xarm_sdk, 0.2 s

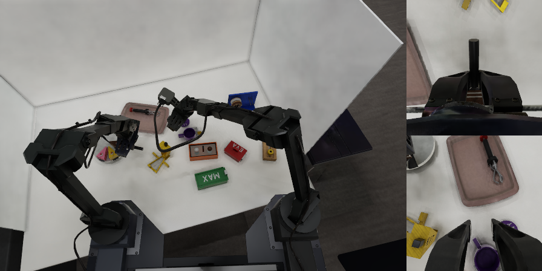R 404 114 124, 28 53 -80, 88 -48 -1, 24. L 311 284 79, 6 16 -99, -96 29 -1, 10. Camera -118 6 942, 47 -2 -88, -5 -100 -1
right.set_servo_cartesian([404.5, 114.4, 123.5, -179.0, -36.9, 60.5])
right.set_gripper_position(302)
left.set_servo_cartesian([310.6, 283.6, 78.9, -179.3, 9.8, -106.9])
left.set_gripper_position(125)

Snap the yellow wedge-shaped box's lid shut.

right.set_servo_cartesian([364.2, 103.3, 126.9, -179.9, -38.8, 56.5])
right.set_gripper_position(305)
left.set_servo_cartesian([305.8, 279.5, 78.9, -179.3, 9.8, -112.2])
left.set_gripper_position(0)
